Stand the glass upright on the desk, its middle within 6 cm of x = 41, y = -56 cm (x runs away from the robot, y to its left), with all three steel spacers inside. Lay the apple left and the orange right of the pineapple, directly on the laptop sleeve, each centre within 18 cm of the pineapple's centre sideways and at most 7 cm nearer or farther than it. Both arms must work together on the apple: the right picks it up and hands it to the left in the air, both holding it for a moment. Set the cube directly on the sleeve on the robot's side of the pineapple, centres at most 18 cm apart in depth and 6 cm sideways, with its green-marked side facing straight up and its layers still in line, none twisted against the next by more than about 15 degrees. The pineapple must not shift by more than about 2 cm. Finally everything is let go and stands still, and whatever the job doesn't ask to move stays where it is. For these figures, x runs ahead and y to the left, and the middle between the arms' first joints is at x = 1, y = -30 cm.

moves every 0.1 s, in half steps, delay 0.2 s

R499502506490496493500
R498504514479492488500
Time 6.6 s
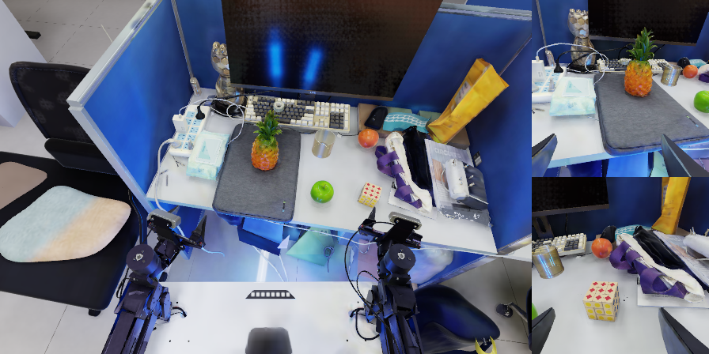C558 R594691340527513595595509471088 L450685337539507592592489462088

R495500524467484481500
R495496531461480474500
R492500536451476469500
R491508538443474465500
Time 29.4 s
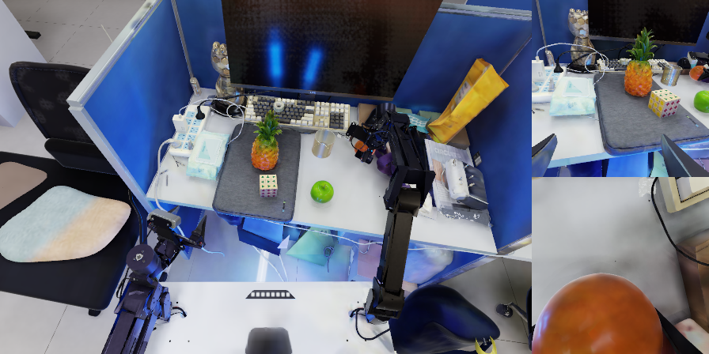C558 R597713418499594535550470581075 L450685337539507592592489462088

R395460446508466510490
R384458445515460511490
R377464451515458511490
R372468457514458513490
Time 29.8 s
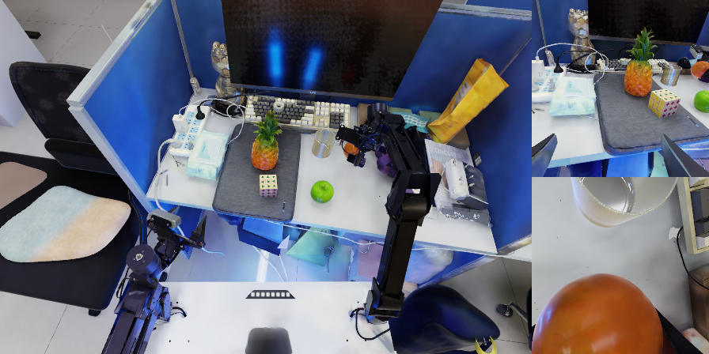C558 R581705407490593535538471588075 L450685337539507592592489462088

R365482467512458512490
R363488473512458512490
R363498486512458512490
R365502493511460514490
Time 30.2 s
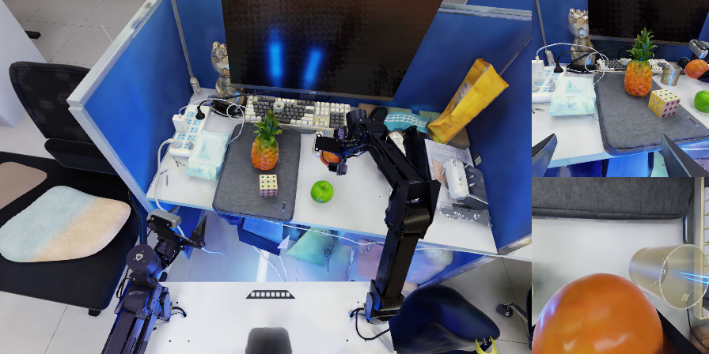C558 R556701398474589536516467593075 L450685337539507592592489462088

R382508499510466511490
R397512499508470510490
R429518505507480508490
R450524508506486507490
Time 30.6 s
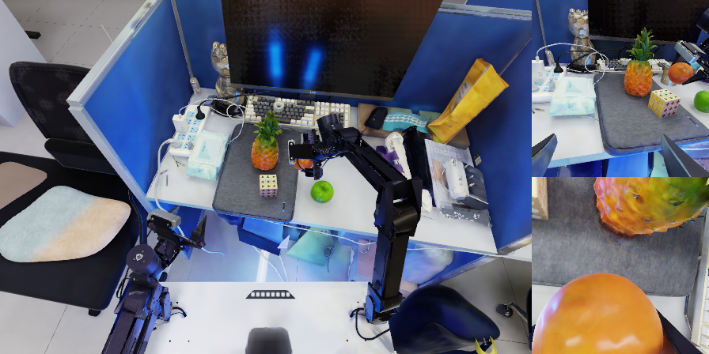C558 R532703396460585533495462592075 L450685337539507592592489462088

R472534509502492505490
R482542505
R490538502
R490528502
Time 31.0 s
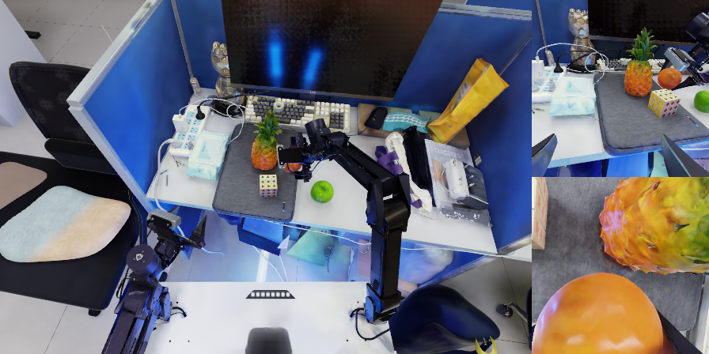C558 R524709397456584532490460591075 L450685337539507592592489462088

R492512503
R493504501
R494502499
R494500499
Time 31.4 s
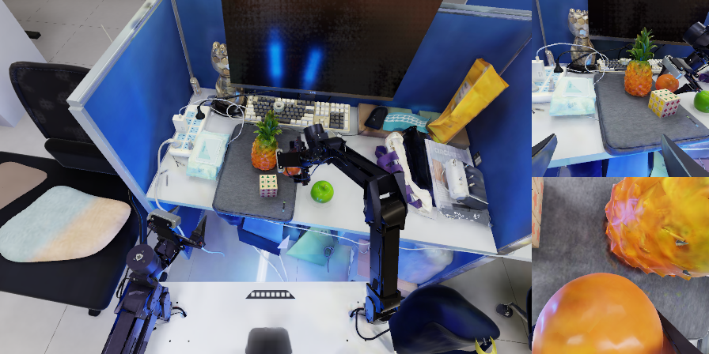C558 R524713397456584532490460591075 L450685337539507592592489462088

R494500499
R496500500
hold
hold
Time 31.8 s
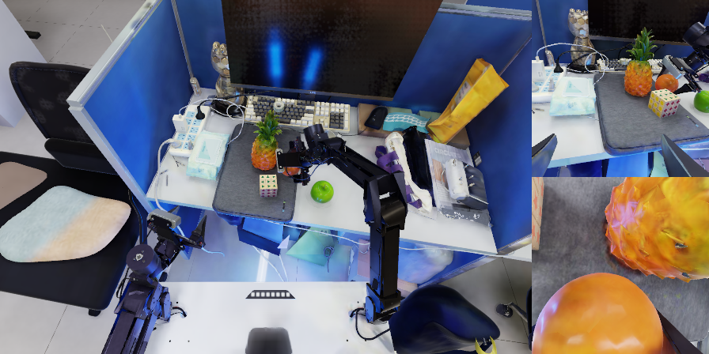C558 R523713397455583532489459591075 L450685337539507592592489462088

hold
hold
R500500500500500500514
R500500500500500500513
R500500500500500500510
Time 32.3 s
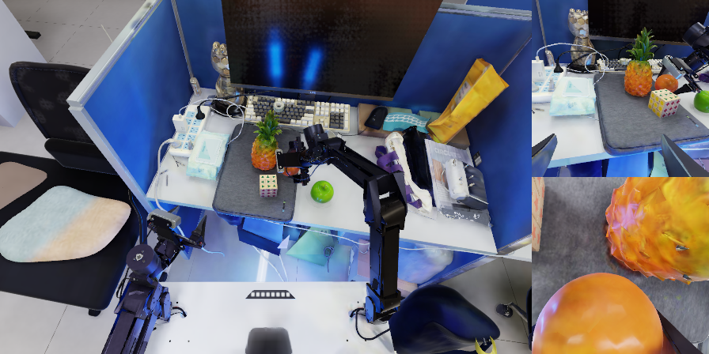C558 R523714397454583532489460591076 L450685337539507592592489462088

hold
hold
hold
hold
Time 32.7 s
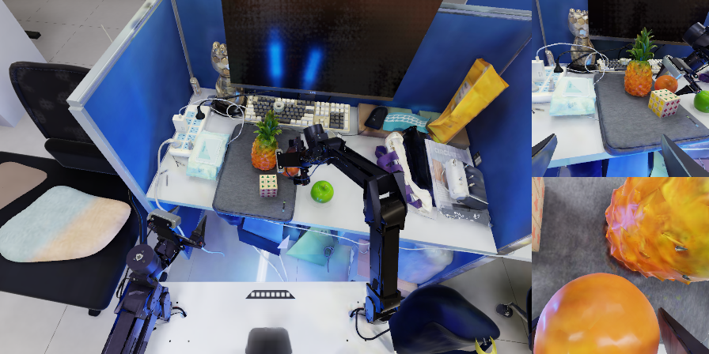C558 R523713397454583532489459591087 L450685337539507592592489462088

R510484493
R519466487
R530442477
R536428475
R538438469497502497500
R539450467494504493500
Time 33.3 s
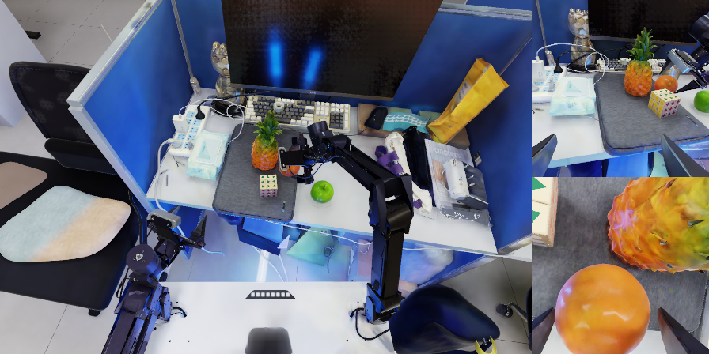C558 R526706395454583532489459591087 L450685337539507592592489462088

R546468462484508486500
R555482457479512479500
R570498442469516471500
R581504434464520464500
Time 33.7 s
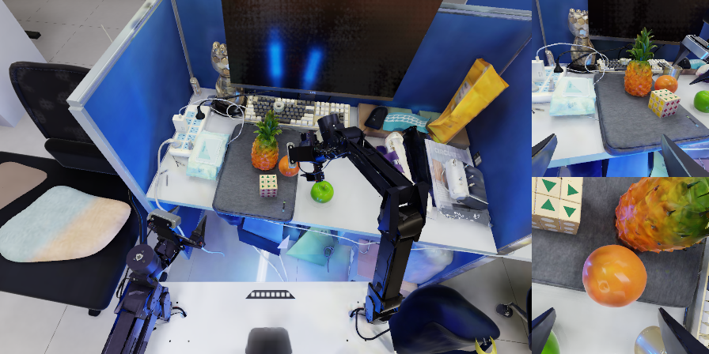C558 R533698389458586528489465593087 L450685337539507592592489462088

R581506434462522463500
R576506434463520466500
R564508446469518471500
R554508454474514475500
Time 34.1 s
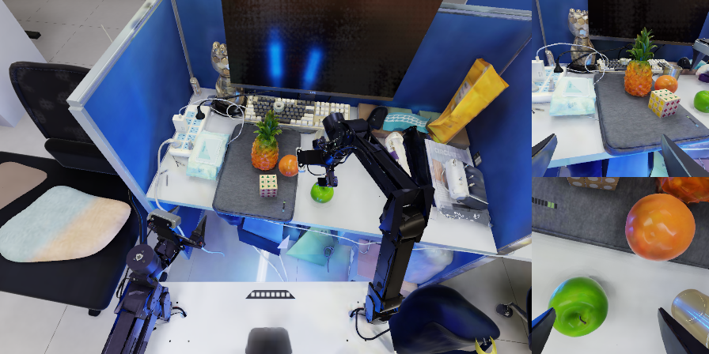C558 R546698379479597513495486599087 L450685337539507592592489462088

R532504473485508484500
R517502486493504492500
R511500494495502496500
R509500495
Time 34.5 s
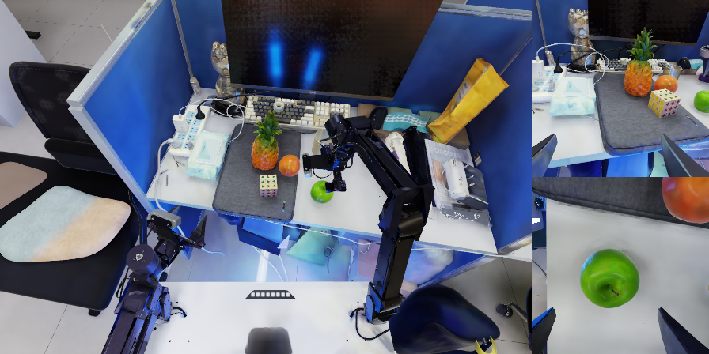C558 R553698372490599501500499600087 L450685337539507592592489462088

R510502493
R510502493
R507502494
R504500495
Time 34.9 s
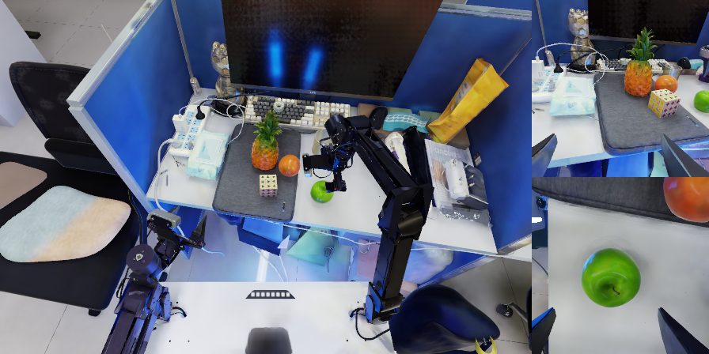C558 R553698372491600500500500600087 L450685337539507592592489462088

R503500499
hold
hold
hold
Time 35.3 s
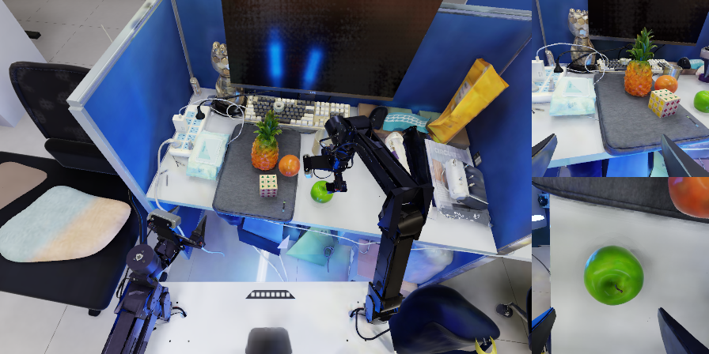C558 R554699371492600499500501600087 L450685337539507592592489462088

hold
R499520502
R499540502
R498558505
R496566509
R496566509
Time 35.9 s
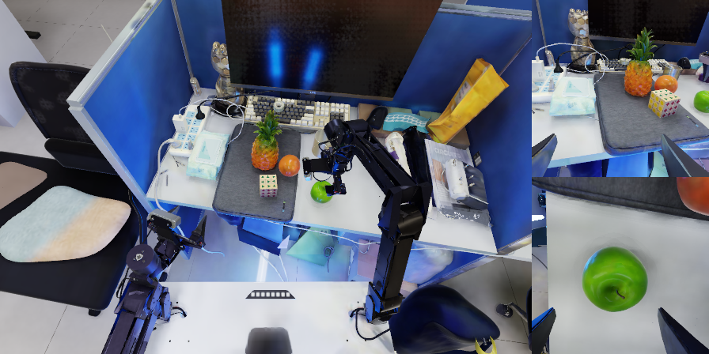C558 R554703371492600498501502600087 L450685337539507592592489462088

R494562508
R492556507
R493552506
R493530506
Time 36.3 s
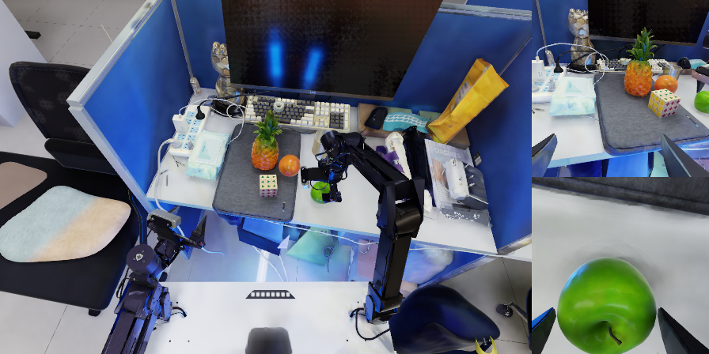C558 R553716371492600498501502600087 L450685337539507592592489462088

R496512505
R497502503
hold
hold
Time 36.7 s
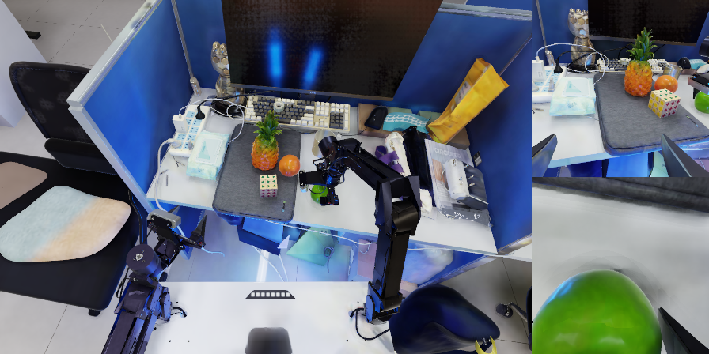C558 R553721372492600499501501600087 L450685337539507592592489462088

hold
hold
R500500500503500499460
R500500500501500498460
R499498502500502500460
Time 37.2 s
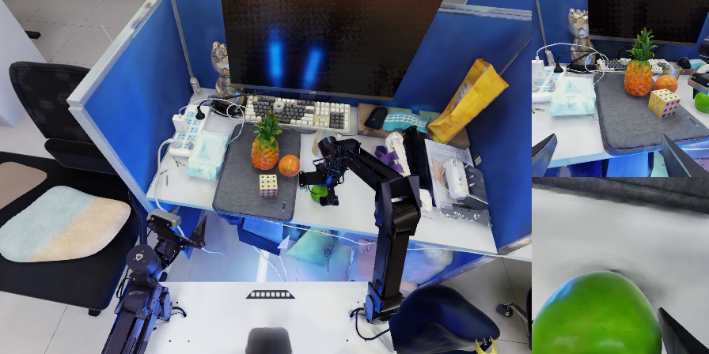C558 R553721372492600499501501600083 L450685337539507592592489462088

R500498500500500500460
R500500500500500500460
hold
hold
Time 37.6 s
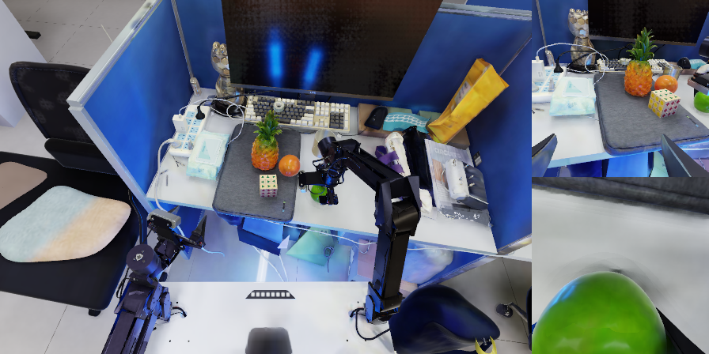C558 R553721372492600500501500600078 L450685337539507592592489462088

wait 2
R500476500501502507490 L508498506495506491500
R498454499503502512490 L519498511490510482500
R492420498505504527490 L532488517485518469500
R487400499508504536490 L539480520485522460500
R473388496510506551490 L547474526481528450500
R461384493513508559490 L553470529479532444500
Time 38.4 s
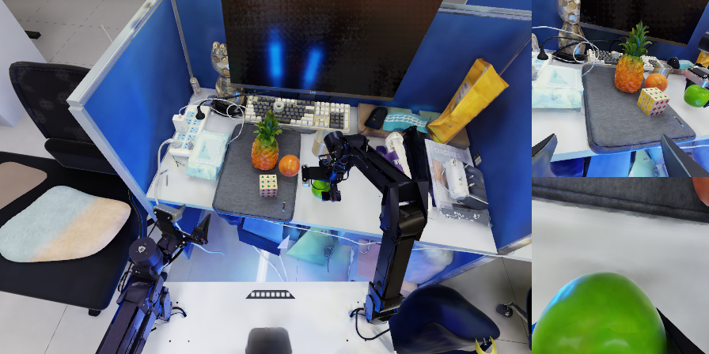C558 R552711372483598502504498600078 L454687340547512587586473457088

R451390493512508565490 L557466530476534441500
R446398493512508565490 L558462531474534442500
R433416493513508568490 L560464532468536444500
R425426496515510568490 L561468530467536447500
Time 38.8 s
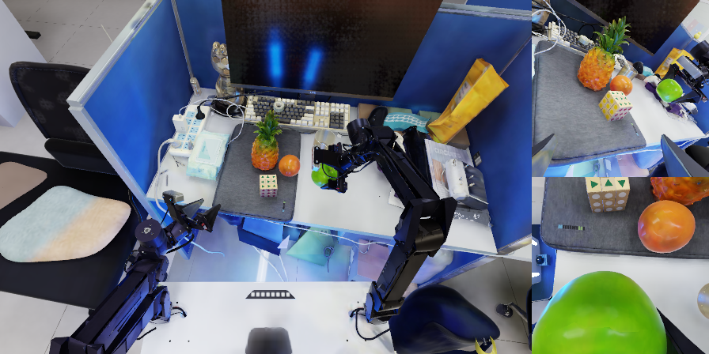C558 R547691371450586512512493599078 L464686346566509574562438452088

R409442498515510568490 L559472529460538453500
R398452497518510567490 L557474528456540458500
R388462499519508570490 L558478527454540461500
R387464501519510570490 L557484524452540465500
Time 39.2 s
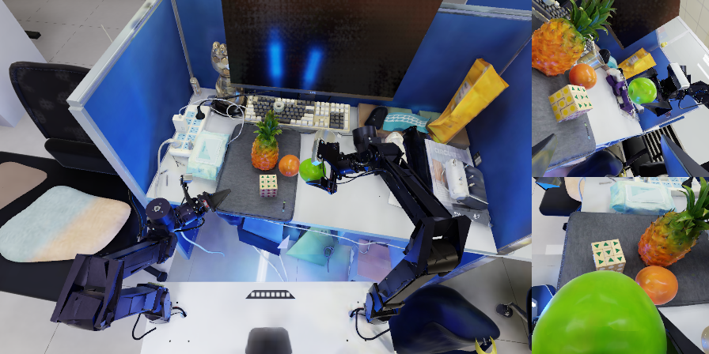C558 R533681369422559523523492597078 L475682353583502556527411462088

R396464501518510566490 L549484522456538471500
R407458501518510561490 L542486519459534475500
R431464506515510549490 L534488513467526481500
R447468505513508539490 L529490509474522484500
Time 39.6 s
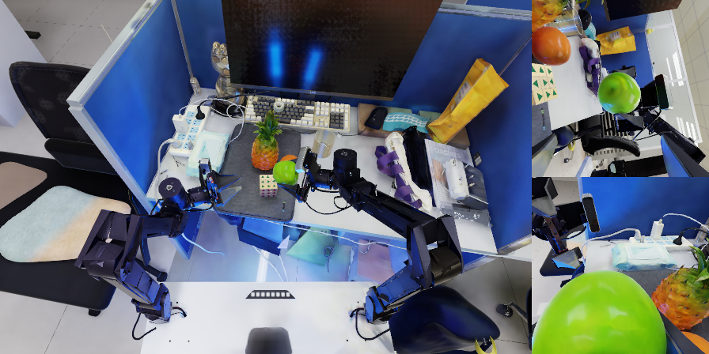C558 R512680367408522532532496595078 L485680359594496534501401488088

R473474505512506523490 L515492505487512490500
R492480503508504512490 L505494498494504495500
R501486503505504504490 L501494498
R501492503
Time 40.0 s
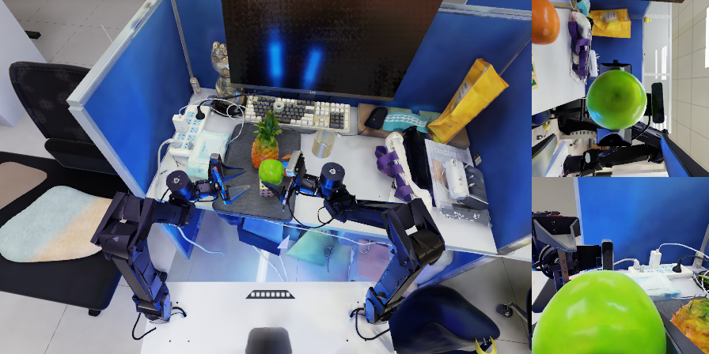C558 R503677367407503536535497593078 L490679361597492524491400503088

R501492503
R500490500
R500490500
R500492500
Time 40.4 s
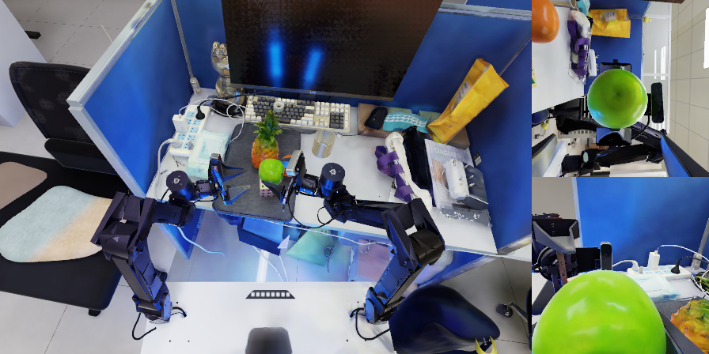C558 R503677367407502536536497593078 L490679361597492524491400504088

hold
hold
hold
hold
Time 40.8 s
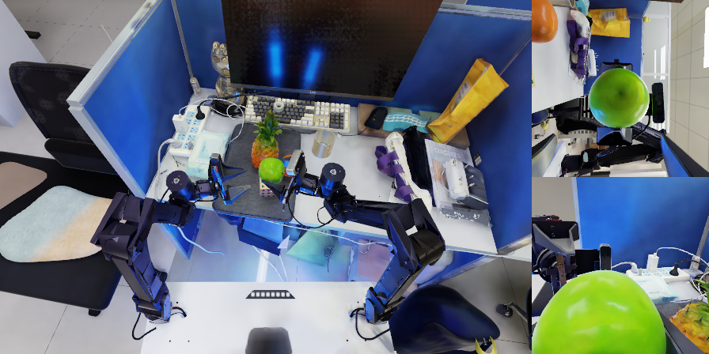C558 R503676367407501537537496593078 L490678361597492524491400503088

hold
L518494504
L534488507
L551486513
L558488518
L560496518
L556502521
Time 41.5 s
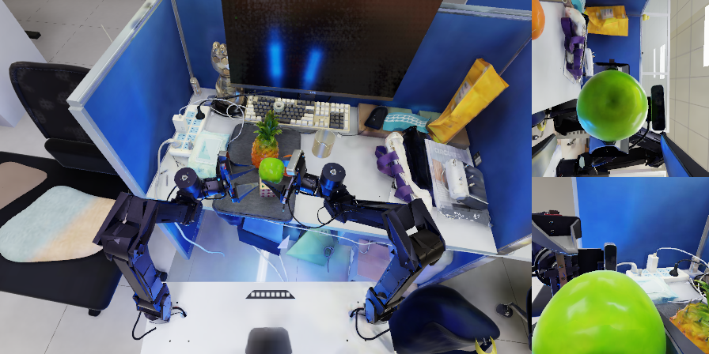C558 R503676367407501537537496593078 L497675362597491523490401502088

L553504520
L547502517
L527506512
L509506509
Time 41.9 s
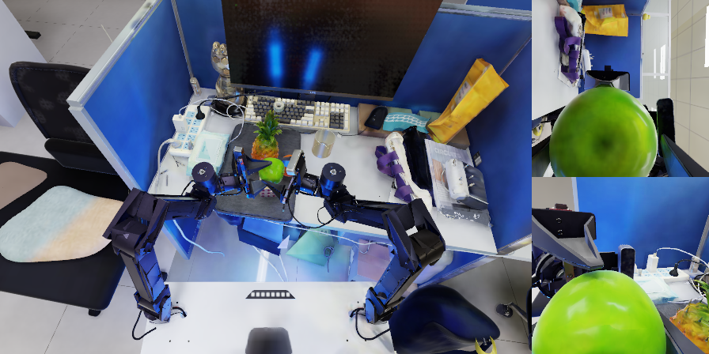C558 R503676367407501537537496593078 L508674365597491523490401503088

L500506504
L500504504
L500504504
L500506504
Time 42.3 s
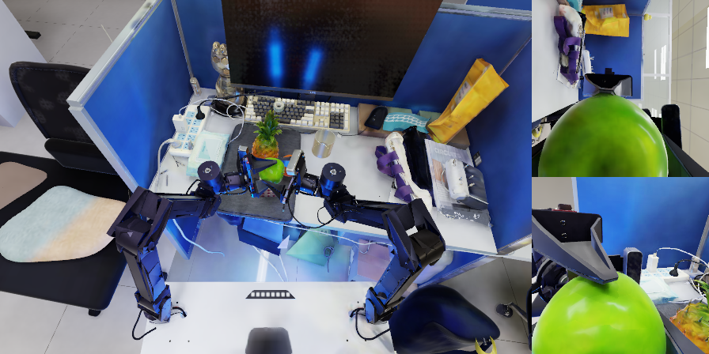C558 R503676367407501537537496593078 L511674365597492524491400503088

L501504503
hold
hold
hold
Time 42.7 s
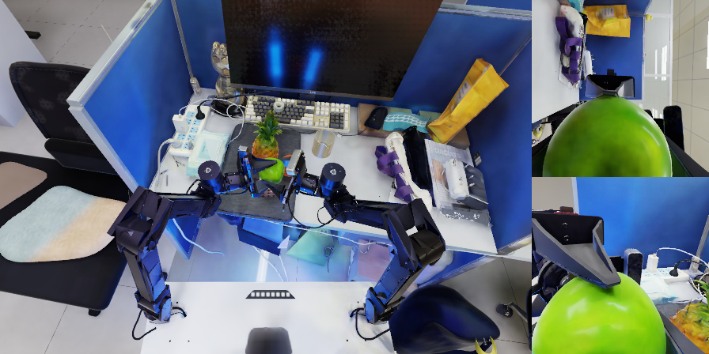C558 R503676367407501537537496593078 L511675366597492524491400503088

L500500500500500500460
L500502500500500500460
L500502500500500500460
L500502500500500500460
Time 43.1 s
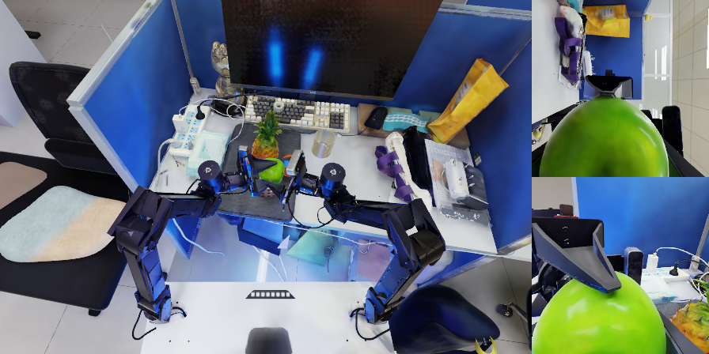C558 R503676367407501537537497593078 L511675366597492524491400503078

L500502500500500500460
hold
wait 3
R500500500499500502514
R500500500499500502511
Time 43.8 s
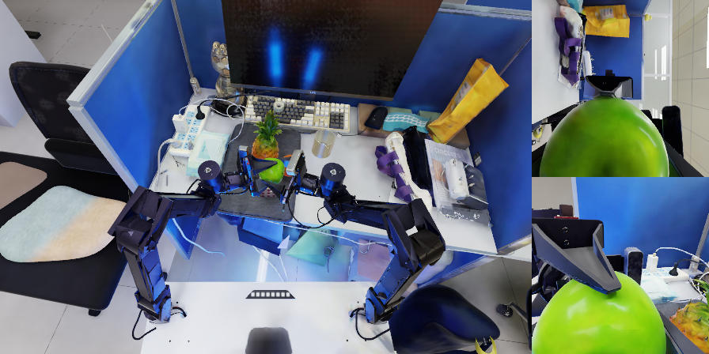C558 R503676367407501537537496593078 L511675366597492524491400503078

R500498500501500503509
R500506500
R500508500 L498496499
R500508500 L498496499
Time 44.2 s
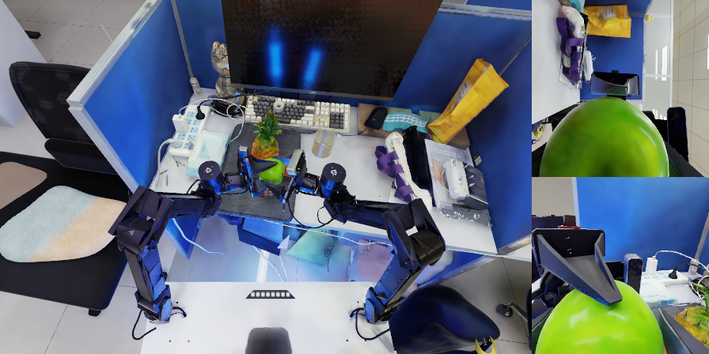C558 R503675367407499537537496593087 L511675366597492524491400503078

R500506500 L501496498
R520506494 L501496498
R540504485 L500496500
R564496474
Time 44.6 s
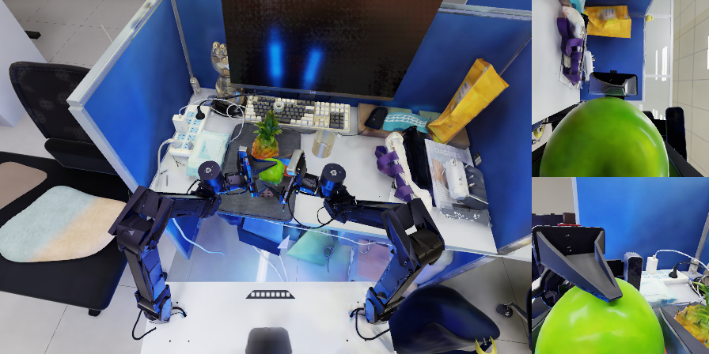C558 R503676367407500537537497593087 L511676366597492524491400503078

R577490467
R577496476503498499500 L490500508509506509490
R570502486501500498500 L481504518519512515490
R569516507499506497500 L468512532531520528490
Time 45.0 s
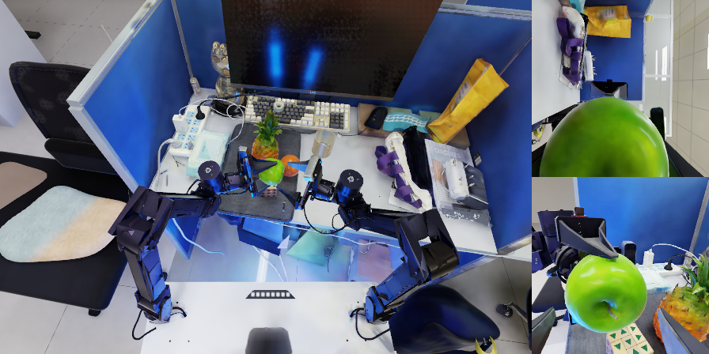C558 R516677363408500538538497592087 L511675366597493523492400502078

R570526525497512497500 L462520535539526535490
R581534544497518497500 L452534542544530542490
R590540552498520495500 L448544542549534547490
R594544565498522495500 L446552537550536549490
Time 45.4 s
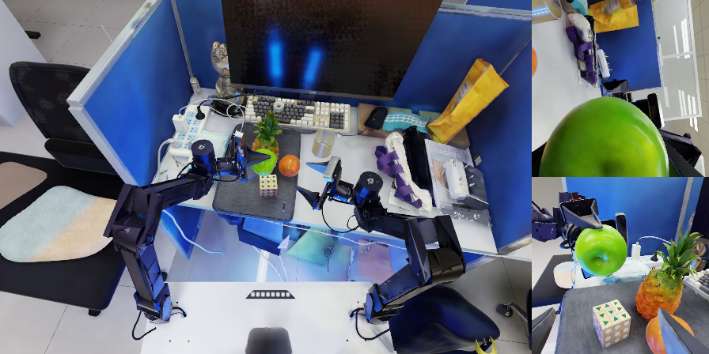C558 R531680366411502545545499589087 L504675374599506513508402479078

R590542572498522495500 L445558528550538549490
R582542579498522495500 L446564522548538548490
R577542586498522495500 L447562524550538549490
R569544595496524494500 L448560527551538547490
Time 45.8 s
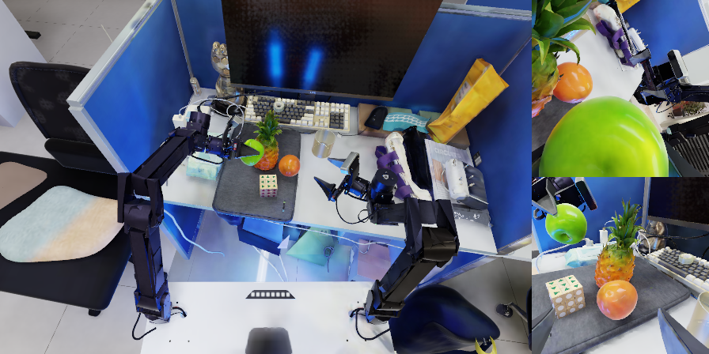C558 R549689380419507558559501581087 L494682386594534500528422444078

R565544602496526494500 L450560528551538547490
R555542596496524494500 L451562530549536547490
R549540586495522496500 L452562533547534546490
R539530568495518496500 L459556527542530539490
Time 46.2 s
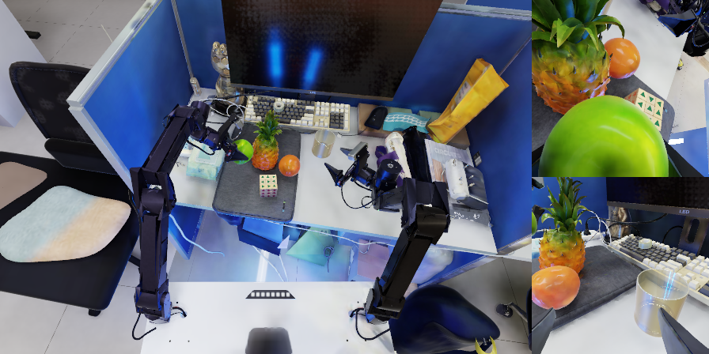C558 R562698398429511570570500571087 L484692394578563498531458415078

R532524554497514497500 L464550525535526534490
R519512531499508497500 L480554519526520525490
R510506511 L492562514517514516490
R504500502 L505560504507508508490
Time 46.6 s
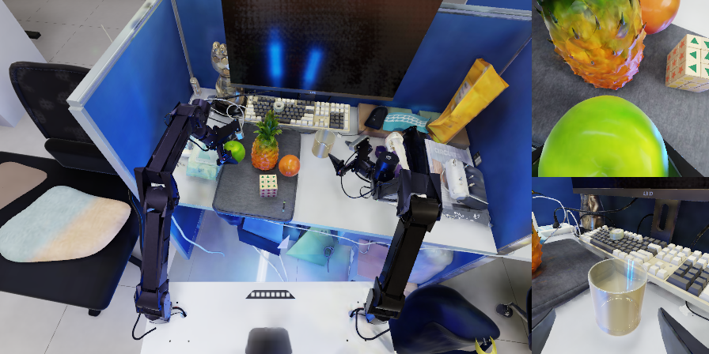C558 R568703411437514577578500563087 L476702400560580506521491403078

L512546503
L511534501
L507526499
L504516495
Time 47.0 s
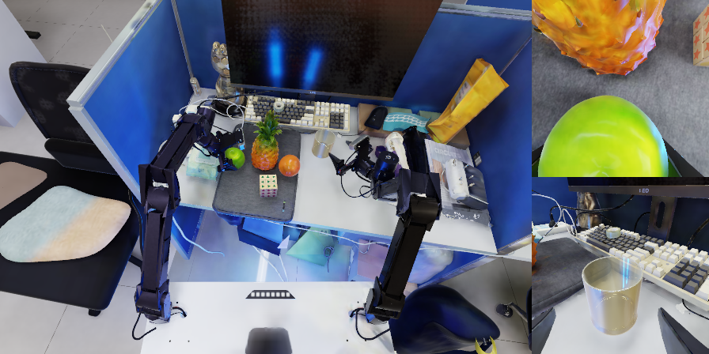C558 R569704411438514577578500563087 L476713401555583508517498401078

L503510493
L502508492
L502508492
L502508492
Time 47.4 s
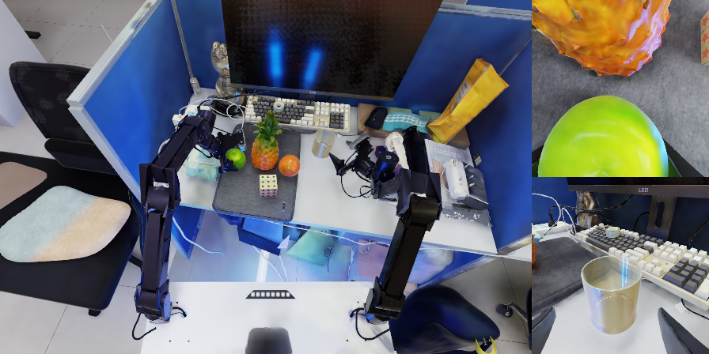C558 R569704411438514577578500562087 L476715402556582509516500401078

L502508492494500499490
L502508492
L502506492
L502506492
L501506494
L500506496
L500506496
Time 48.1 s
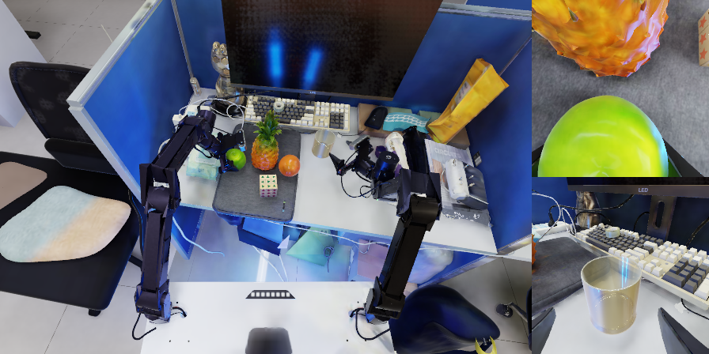C558 R569704411438514577578500562087 L477715402557582508516499401078

L499506497
L497504497
L499504497
L499504497
hold
L498504499
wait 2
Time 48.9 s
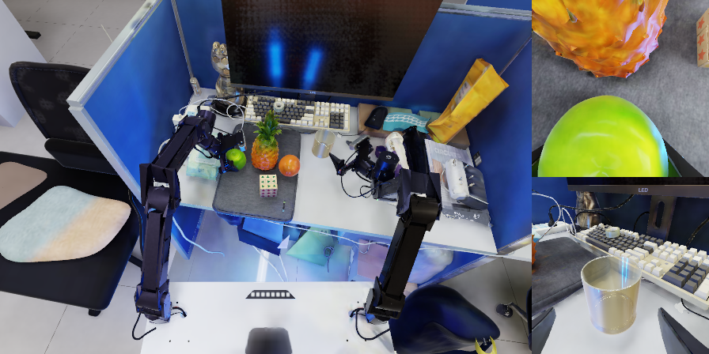C558 R569704411438514577578500562087 L477715401557582508516498401078

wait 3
R490510513 L498502499499500502514
R479520526 L498502499499500502511
R468530536 L486484498499500502508
R462530540 L480444506507500494500
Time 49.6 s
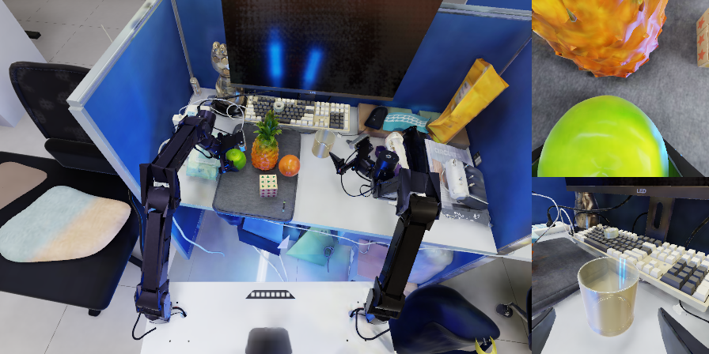C558 R569705413439514578579499562087 L476716400556583506516496401082

R464522541 L467412505510500493500
R466518540 L460392506510500492500
R467516538 L467394505510502492500
R471518535 L476410500508502493500
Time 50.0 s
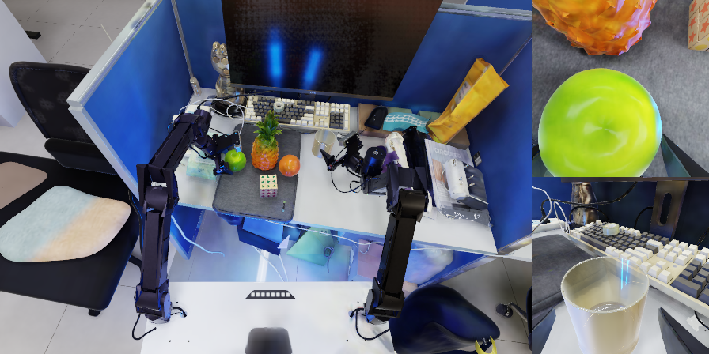C558 R562709421439514578578499562087 L470712399553585504518494402087

R482514520 L492440498508504493500
R493508506 L504464502506504492500
R498504499 L508474506506502492500
R500504500 L509476509509502491500
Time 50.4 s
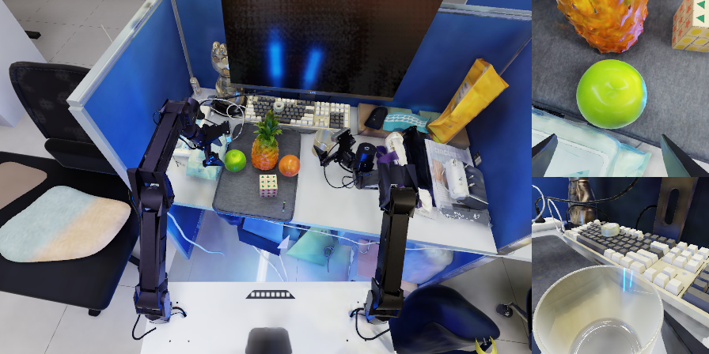C558 R558711426439514578578499562087 L465701399553585505518495402087

R500504500 L509476509509502491500
R498504499 L508474510509502491500
R500504500 L506476507507500494500
L503486503506500496500
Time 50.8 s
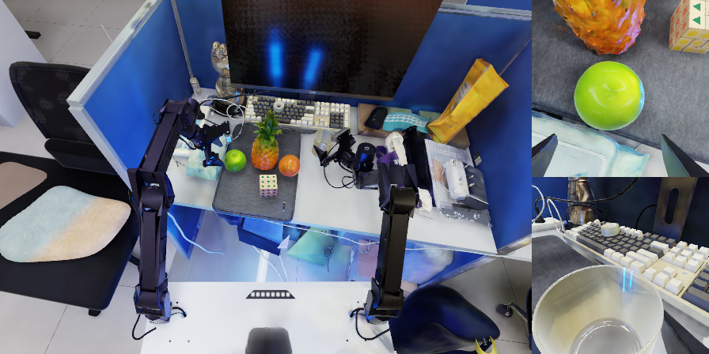C558 R558711426439514578578499562087 L466701399554584505517495402087

L501492503
L501492503
hold
hold
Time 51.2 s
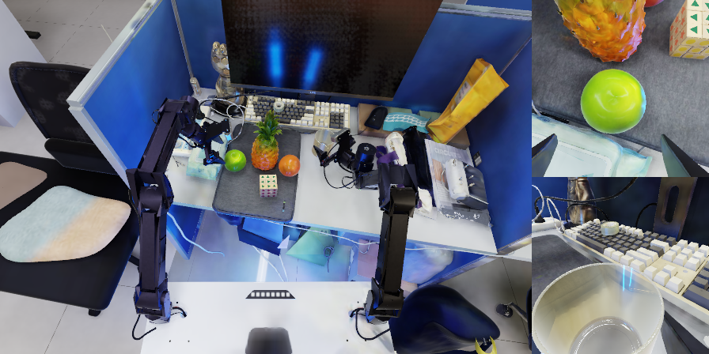C558 R558712426439515578578500562087 L466699399556582507516497401087

hold
hold
hold
hold
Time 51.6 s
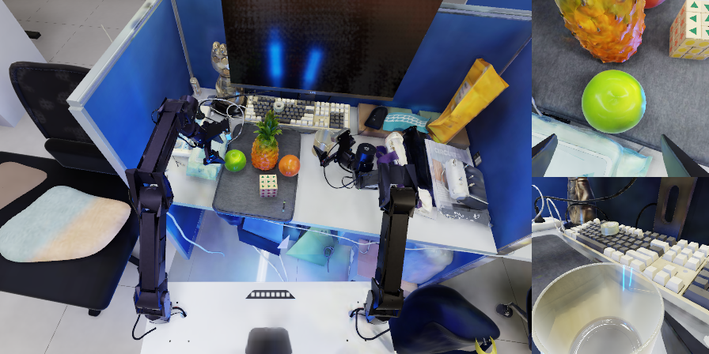C558 R558712426439515578578500562087 L466698399556582507516498401087

hold
R500500500500500500460
R500500500500500500460
R498500499500500500460
